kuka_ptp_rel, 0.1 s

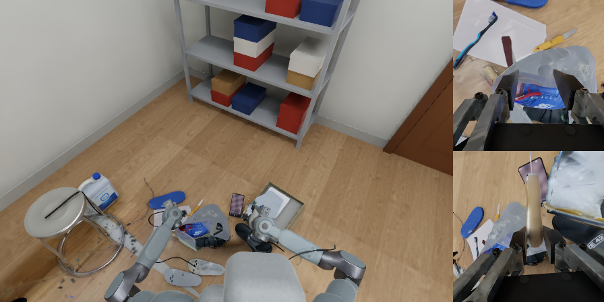R joints -18 57 -40 100 119 -2 55, 536 -1 274, 52 31 -79, -21 -86 -47, 22. L joints 42 -44 0 -85 -108 31 -56, 553 369 203, 43 5 -90, 51 -84 19, 46. Camera -65 63 1548, 65 3 -76, 5 -100 0

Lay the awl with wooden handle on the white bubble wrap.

R: PTP_REL {A1 1.97, A2 2.04, A3 0.40, A4 -3.01, A5 1.53, A6 0.20, A7 4.68}
R: GRIP(0.0)
L: PTP_REL {A1 -2.66, A2 -2.16, A3 1.72, A4 5.97, A5 1.54, A6 0.17, A7 0.70}
L: GRIP(46.5)
